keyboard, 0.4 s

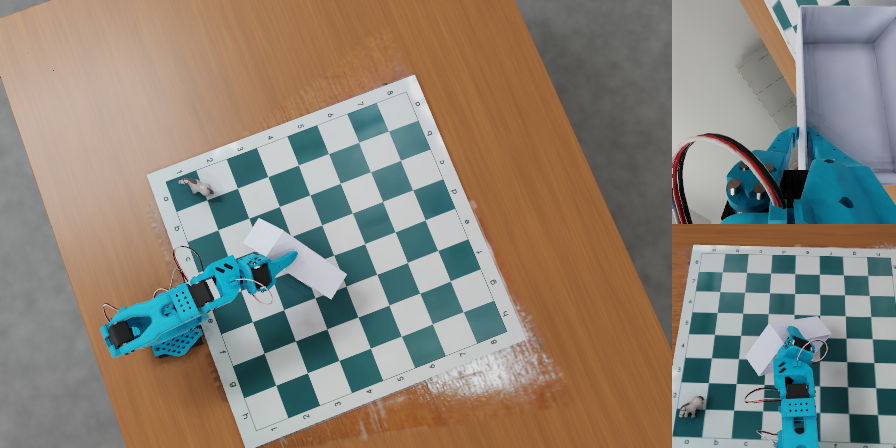R -57 1340 174, 85 33 42, -49 80 34, 2. Camera 1498, 0 99 17, 100 0 0

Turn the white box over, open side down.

> d38 f16 s65 i34 e24 l1 x2
